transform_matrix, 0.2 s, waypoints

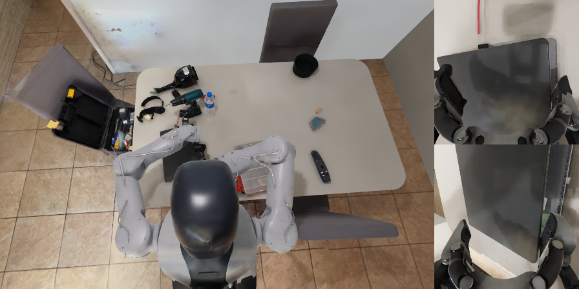R 339 94 76, 34 53 -78, 10 -84 -53, 99. L 551 132 59, 43 21 -88, -4 -97 -24, 120. Camera 55 -39 1241, 32 -1 -95, -5 -100 -1
right matrix: 0.935 0.099 0.341 0.339 -0.105 -0.840 0.532 0.094 0.339 -0.533 -0.775 0.076; gripper: 0.099
left matrix: 0.901 -0.036 0.432 0.551 -0.137 -0.969 0.206 0.132 0.411 -0.244 -0.878 0.059; gripper: 0.120

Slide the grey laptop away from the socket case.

right matrix: 0.934 0.103 0.342 0.339 -0.104 -0.837 0.537 0.103 0.342 -0.537 -0.771 0.078; gripper: 0.100
left matrix: 0.905 -0.023 0.424 0.549 -0.126 -0.968 0.217 0.147 0.405 -0.250 -0.879 0.057; gripper: 0.119
